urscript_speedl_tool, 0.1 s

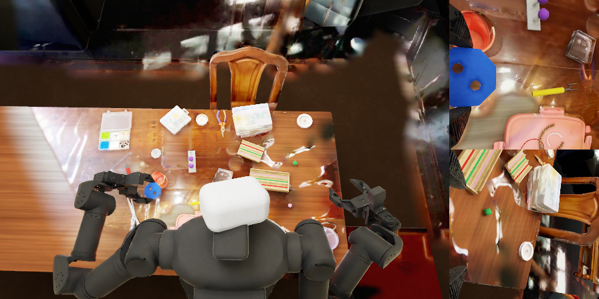R 457 1113 267, -30 58 76, 93 1 36, 92. L -329 1223 258, 52 85 0, 1 -1 -100, 72. Camera 1345, -1 94 35, 100 1 0

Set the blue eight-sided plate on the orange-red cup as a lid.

speedl(in_tool([0.000, 0.000, 0.000, 0.00, 0.00, 0.00]), a=5) # right
rq_move(0) # right
speedl(in_tool([-0.062, -0.023, -0.084, -0.28, -0.05, 0.55]), a=5) # left
rq_move(168) # left
